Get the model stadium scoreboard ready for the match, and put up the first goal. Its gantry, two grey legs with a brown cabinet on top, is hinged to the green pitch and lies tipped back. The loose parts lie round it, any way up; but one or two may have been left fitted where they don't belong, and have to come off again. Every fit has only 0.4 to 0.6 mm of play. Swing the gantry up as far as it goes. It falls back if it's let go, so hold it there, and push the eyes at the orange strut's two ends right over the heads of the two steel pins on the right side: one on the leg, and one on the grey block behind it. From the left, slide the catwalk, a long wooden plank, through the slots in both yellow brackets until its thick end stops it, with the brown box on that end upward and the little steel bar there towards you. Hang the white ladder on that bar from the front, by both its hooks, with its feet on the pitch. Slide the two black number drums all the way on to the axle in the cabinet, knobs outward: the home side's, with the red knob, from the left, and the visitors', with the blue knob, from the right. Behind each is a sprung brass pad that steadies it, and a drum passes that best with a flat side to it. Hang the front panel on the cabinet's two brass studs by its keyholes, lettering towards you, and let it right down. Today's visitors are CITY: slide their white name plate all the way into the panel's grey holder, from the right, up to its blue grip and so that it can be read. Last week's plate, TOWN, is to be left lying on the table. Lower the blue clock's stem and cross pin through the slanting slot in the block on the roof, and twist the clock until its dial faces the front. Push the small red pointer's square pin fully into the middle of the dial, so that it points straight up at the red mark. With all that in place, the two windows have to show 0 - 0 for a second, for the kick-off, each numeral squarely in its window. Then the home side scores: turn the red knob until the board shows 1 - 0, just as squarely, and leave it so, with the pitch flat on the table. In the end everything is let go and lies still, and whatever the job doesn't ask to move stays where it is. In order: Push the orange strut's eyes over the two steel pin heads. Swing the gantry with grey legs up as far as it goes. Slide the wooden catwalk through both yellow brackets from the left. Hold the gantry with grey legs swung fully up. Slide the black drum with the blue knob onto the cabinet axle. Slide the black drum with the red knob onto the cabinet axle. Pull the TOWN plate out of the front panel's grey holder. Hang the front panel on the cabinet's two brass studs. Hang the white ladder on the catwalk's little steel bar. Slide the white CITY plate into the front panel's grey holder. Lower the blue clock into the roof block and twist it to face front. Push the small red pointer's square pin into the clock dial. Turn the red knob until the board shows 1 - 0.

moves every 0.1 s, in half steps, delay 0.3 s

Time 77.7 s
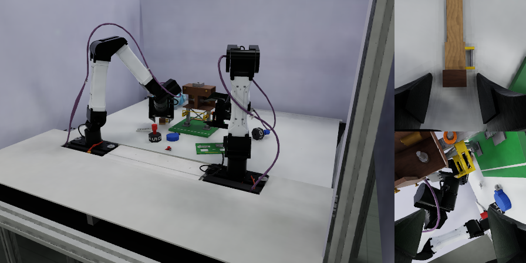C521 R516594571454533583490590458090 L462622619492558581600503507063

L500498500500500500484
L500498500500500500484
L500500500500500502485
L496484500500504502490
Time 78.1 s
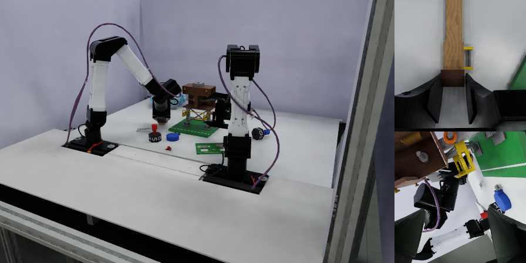C521 R516594571454533583490590458090 L462622619492558581600503507030

L490470497500508502490
L484462479496532506490
L477454460494556506490
L462460427487590507490
L459468408485618507490
L463468409490626501490
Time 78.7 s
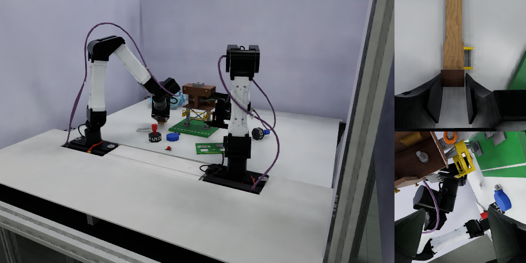C521 R516594571454533583490590458090 L461620617497559580600506500030

L472466418496626494490
L485462435503620490490
L487466441507618491490
L488476449506612494490
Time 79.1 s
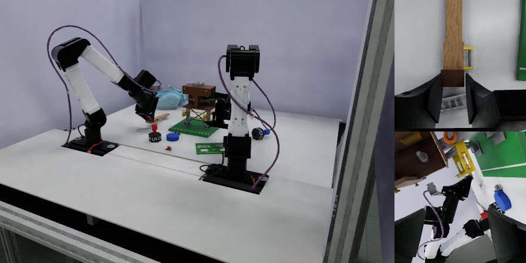C521 R516594571454533583490590458090 L450615605530565570590505457030

L488482451508610495490
L489486461504604496490
L494474475507600493490
L505460492507596487490
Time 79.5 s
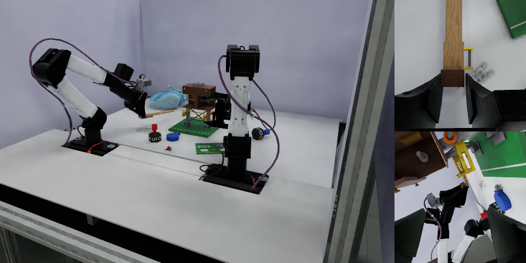C521 R516594571454533583490590458090 L443610601559562552564503423030

L510462497503592484490
L515464493499592484490
L519460493497588482490
L524460500496588480490
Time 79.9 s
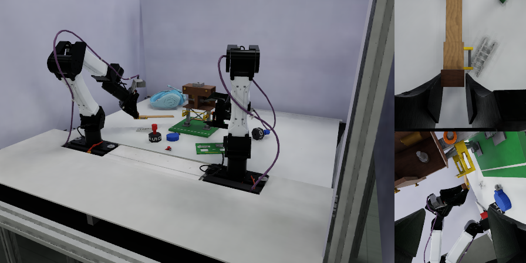C521 R516594571454533583490590458090 L437610602572565525531502405030

L526460504490584479490
L535466537490572479490
L545468566492558479490
L552472554494540479490
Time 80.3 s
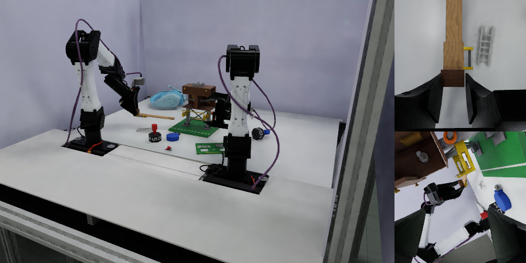C521 R516594571454533583490590458090 L437609607575566493491500400030

L556474531493526481490
L553472488491514485490
L552470472489506487490
L547470462487504487490
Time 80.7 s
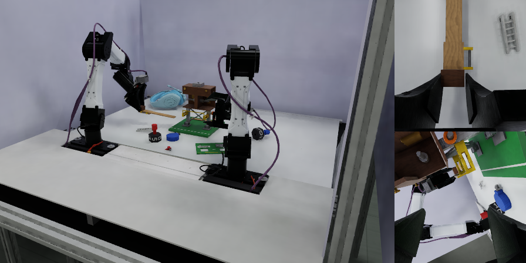C521 R516594571454533583490590458090 L440609622572564473464502407030

L545470459487502487490
L537470465487500487490
L528470470487496487490
L522468476487494487490
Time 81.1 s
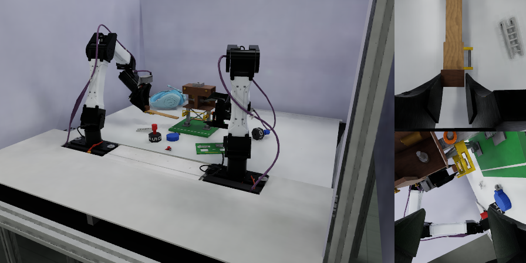C521 R516594571454533583490590458090 L445609621570563468457502410030

L518468477487494487490
L518468475489494487490
L518468477489494487490
L518470477489494489490
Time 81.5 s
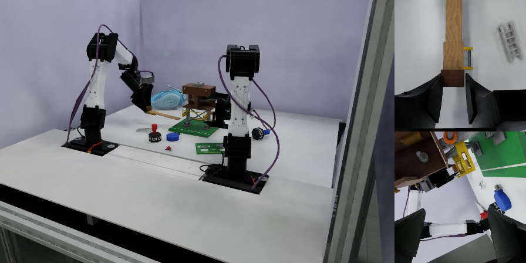C521 R516594571454533583490590458090 L447610619570563466455502411030

L515474483491496489490
L511482487493498493490
L505492490494498496490
L500498496
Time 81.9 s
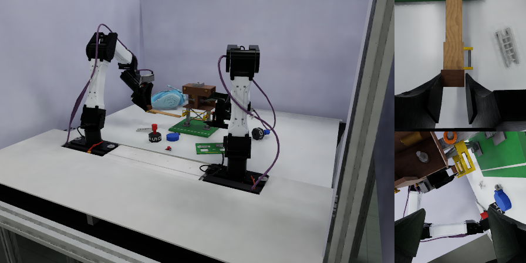C521 R516594571454533583490590458090 L448607618572560466457501410030

hold
hold
hold
hold
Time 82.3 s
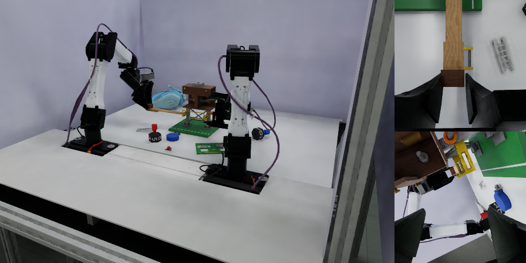C521 R516594571454533583490590458090 L449605616574557465458499409030

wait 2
L502502502500498502490
L504502500498496502490
L506502500
L506502502
L508502503
L508502503
L508502505
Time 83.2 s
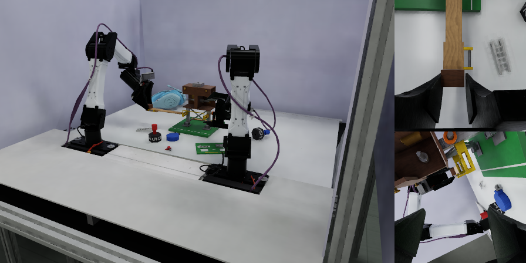C521 R516594571454533583490590458090 L449605616574557465459497409030

L507502507
L506502506
L506502506
L506502506
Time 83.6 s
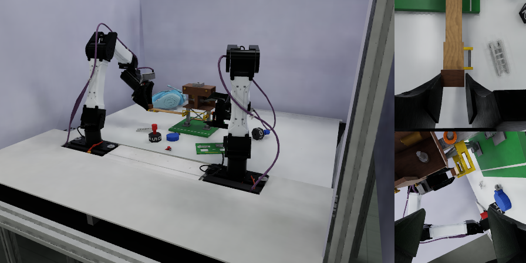C521 R516594571454533583490590458090 L450605615574557465460496409030

L504500506
L502500504
hold
hold
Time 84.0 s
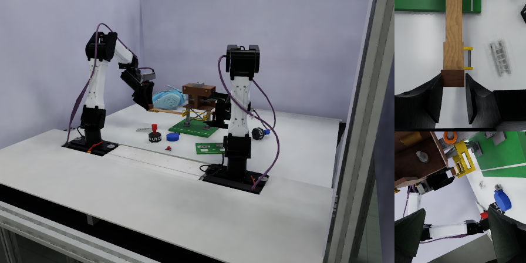C521 R516594571454533583490590458090 L450606616574557466460497408030

hold
hold
L500498502498500498490
L498500504
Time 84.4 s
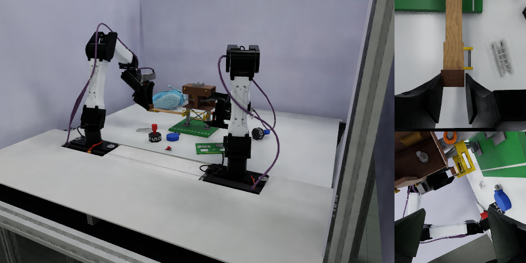C521 R516594571454533583490590458090 L450606616574557466460498408030

L498500504
L498500504
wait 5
L500502504
L500504504
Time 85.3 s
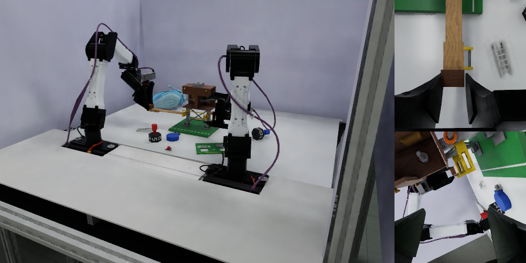C521 R516594571454533583490590458090 L451605616575557466460498408030

L498506502
L498506502
hold
hold
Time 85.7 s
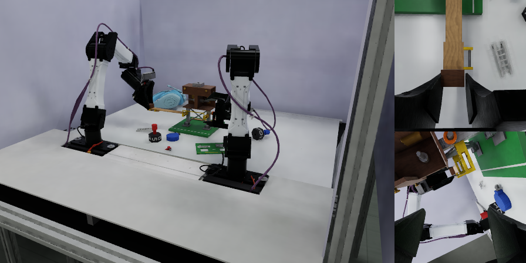C521 R516594571454533583490590458090 L451605616575557465459498409030

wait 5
L502500498
L506500496
L506500494
L508500495502500502490
L510500495
L510500495
L511500493
L511498491
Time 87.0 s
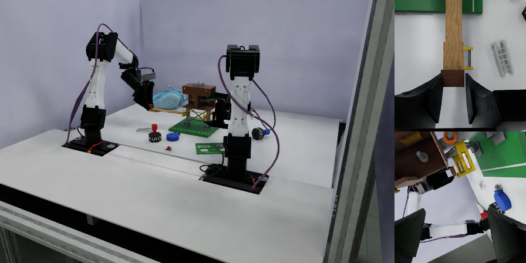C521 R516594571454533583490590458090 L451606616575556465459497409030

L511498489
L509498489
L507498491
L507498491
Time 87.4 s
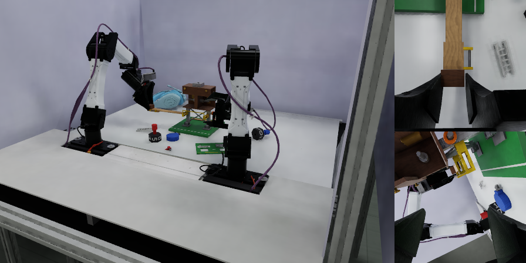C521 R516594571454533583490590458090 L451606617575557466460498408030

L507498491
L505498490
L505498490
L505498492
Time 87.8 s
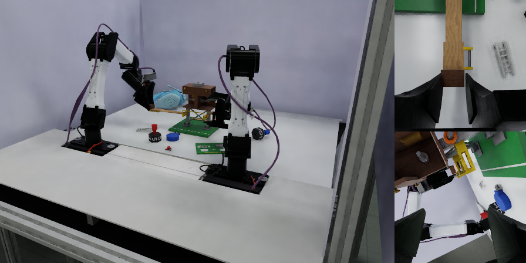C521 R516594571454533583490590458090 L451606617575557466460497408030

L504498494
L504500494
L504500494
L504500494
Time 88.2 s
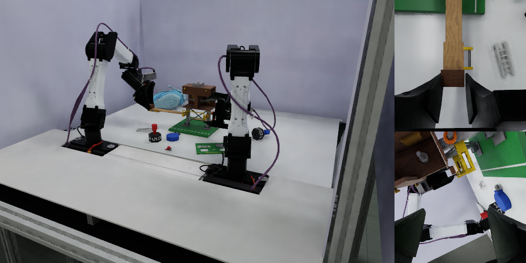C521 R516594571454533583490590458090 L451605616575558467461498408030

L504500494
L504500494
L504500496
L502500496
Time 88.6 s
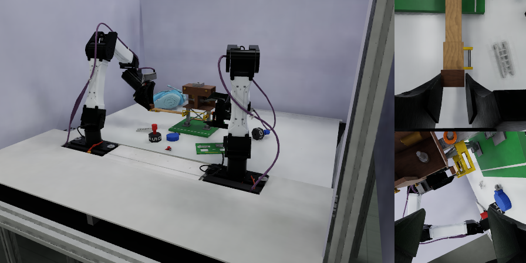C521 R516594571454533583490590458090 L451606616574558467460499408030

L502500496
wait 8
L498500500
L494500504500500500490
L492500505
L489500507
L489500507
L490500505
L490500505
L490500503498498502490
L492500499
L494500498496500504490
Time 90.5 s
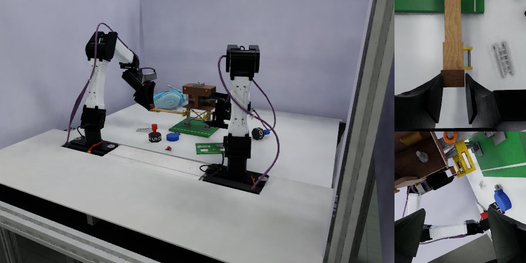C521 R516594571454533583490590458090 L452606616574558467460499409030

L494500498
L494498498
L494498498
L494500498
L494500498
L494500498
L496498498
L496500504
L497500510
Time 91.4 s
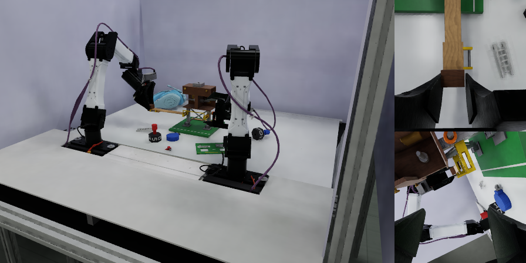C521 R516594571454533583490590458090 L451605615574558466459498409030

L497500510
L497500510
L497500508
L497502508
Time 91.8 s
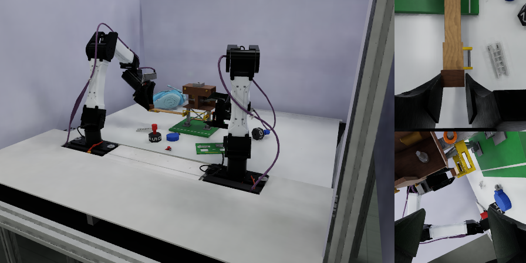C521 R516594571454533583490590458090 L451605614573558464459495409030

L497502508
L497502508
L497502508
L497502508
L497502508
L499502508
L499502508
L499502508
L498502506
L498502504
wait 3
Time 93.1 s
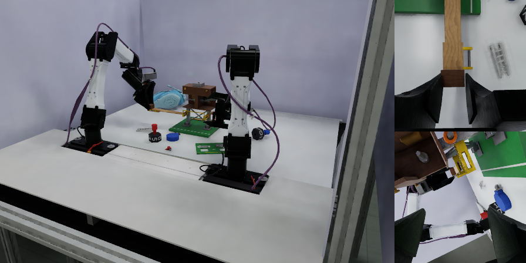C521 R516594571454533583490590458090 L451605615574558465459496409030

L494500504
L487500507
L488500505500498500490
L488504501
L489506493494498502490
L491504489492500501490
